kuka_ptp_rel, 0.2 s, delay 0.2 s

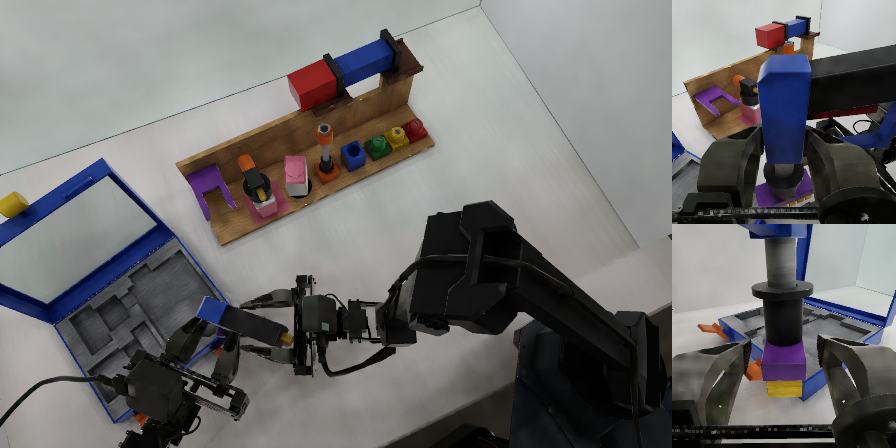R joints 43 47 40 -16 -84 0, 299 94 91, 50 86 -6, 86 -50 -2, 55. L joints -9 5 68 48 -64 -13, 302 103 194, 61 -75 -26, -78 -63 -1, 32. Camera 153 15 763, 31 -17 -94, -51 -86 -1

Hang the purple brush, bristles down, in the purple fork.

R: PTP_REL {A1 -0.17, A2 0.01, A3 -0.07, A4 -0.37, A5 0.03, A6 -0.12}
R: GRIP(50.6)
L: GRIP(0.0)
